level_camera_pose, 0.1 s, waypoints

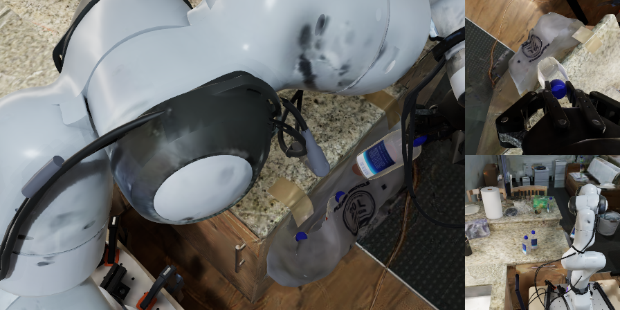R 320 674 426, -22 95 20, -97 -23 4, 31. Camera 854, 0 86 50, 100 0 0
R580668357478595520403477504031

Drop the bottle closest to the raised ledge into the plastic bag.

R579691360475594523412468535000
